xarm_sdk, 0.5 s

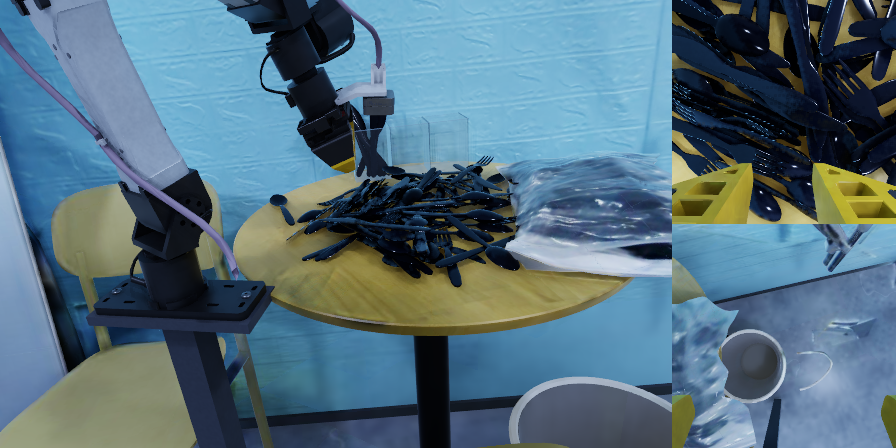R 276 -374 313, 50 0 -87, 1 -100 1, 94. L 239 167 101, 19 -30 -93, -97 -18 -14, 30. Camera -416 -4 283, 88 27 -38, 25 -96 -12
right.set_servo_cartesian([276.1, -374.0, 313.3, 179.5, -29.8, 1.0])
right.set_gripper_position(850)
left.set_servo_cartesian([239.1, 167.4, 101.5, -171.4, -19.3, -82.2])
left.set_gripper_position(269)

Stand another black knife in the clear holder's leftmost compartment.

right.set_servo_cartesian([276.1, -374.0, 313.3, 179.4, -29.9, 1.0])
left.set_servo_cartesian([161.7, 156.3, 125.5, -180.5, -24.4, -107.7])
left.set_gripper_position(273)
